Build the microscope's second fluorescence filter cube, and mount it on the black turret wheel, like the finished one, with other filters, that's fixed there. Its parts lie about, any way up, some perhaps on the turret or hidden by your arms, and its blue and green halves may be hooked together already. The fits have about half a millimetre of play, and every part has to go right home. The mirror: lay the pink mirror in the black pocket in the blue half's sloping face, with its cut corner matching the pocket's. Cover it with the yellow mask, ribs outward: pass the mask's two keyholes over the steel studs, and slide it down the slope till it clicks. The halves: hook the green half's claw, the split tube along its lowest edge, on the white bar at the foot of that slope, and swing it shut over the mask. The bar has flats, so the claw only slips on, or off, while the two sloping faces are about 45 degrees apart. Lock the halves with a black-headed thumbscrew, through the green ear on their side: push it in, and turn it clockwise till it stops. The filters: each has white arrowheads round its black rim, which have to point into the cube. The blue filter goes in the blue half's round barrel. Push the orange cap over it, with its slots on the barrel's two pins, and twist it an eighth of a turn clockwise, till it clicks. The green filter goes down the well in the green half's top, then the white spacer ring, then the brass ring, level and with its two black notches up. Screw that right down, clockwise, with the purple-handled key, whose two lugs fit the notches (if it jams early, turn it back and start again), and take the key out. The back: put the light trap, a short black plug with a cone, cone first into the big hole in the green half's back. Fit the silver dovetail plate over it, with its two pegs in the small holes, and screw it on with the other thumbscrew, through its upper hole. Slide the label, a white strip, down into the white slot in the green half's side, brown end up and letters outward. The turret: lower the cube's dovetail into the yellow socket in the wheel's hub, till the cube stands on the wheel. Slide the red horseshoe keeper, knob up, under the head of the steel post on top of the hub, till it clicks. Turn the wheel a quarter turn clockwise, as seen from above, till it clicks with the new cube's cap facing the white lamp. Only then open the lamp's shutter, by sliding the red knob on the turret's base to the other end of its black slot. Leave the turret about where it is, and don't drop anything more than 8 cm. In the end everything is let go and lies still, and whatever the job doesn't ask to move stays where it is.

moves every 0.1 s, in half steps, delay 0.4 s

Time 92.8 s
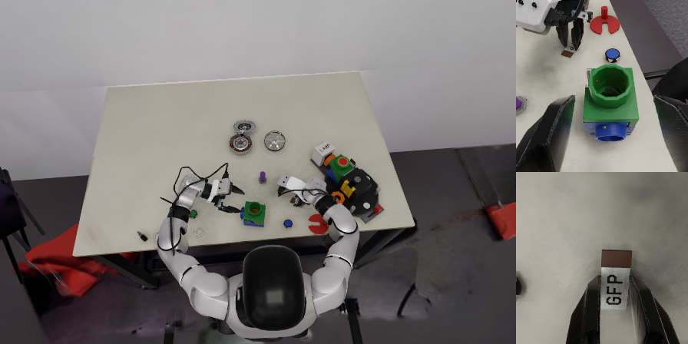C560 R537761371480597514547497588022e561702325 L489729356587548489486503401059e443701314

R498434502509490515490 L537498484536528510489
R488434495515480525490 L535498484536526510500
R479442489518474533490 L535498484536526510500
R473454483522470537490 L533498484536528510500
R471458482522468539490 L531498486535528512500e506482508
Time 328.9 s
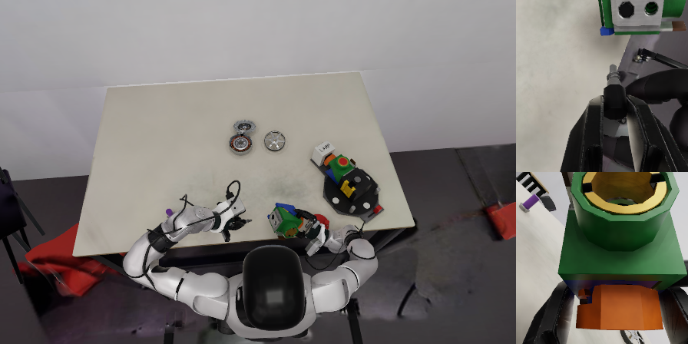C560 R525732345412469537546422543063e575716307 L492716334561577517537491408016e431685300

R500506498 L531486512500516500490e525480527
L525492511500512500490e517480517
L523496511502508498490
L522498509502506498490
L522494509504506496490
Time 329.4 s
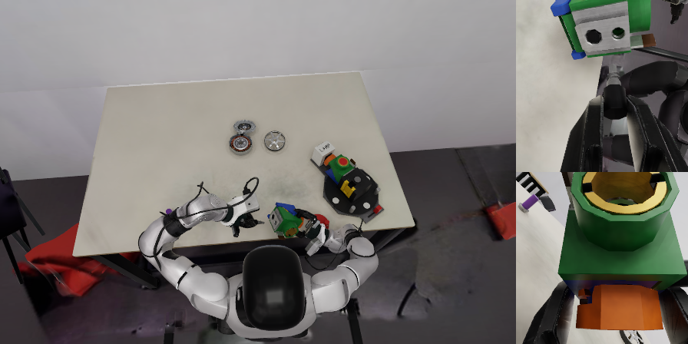C560 R525732345413469537546422543063e575715308 L499716334562579504524487404016e437685310

L521492511504506496490
L521492511504506496490
L517490511504506496490
L511488511506502498490
L507488510508500498490e502486498
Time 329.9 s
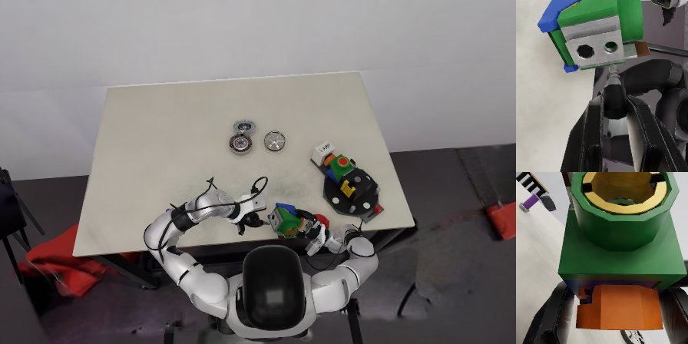C560 R526732345413469538546422543063e574715308 L503717334562579497517484403016e441684313

L506488508506500498490
L506490506504500496490
L506490506504500496490
L506490506504500496490
L504492506
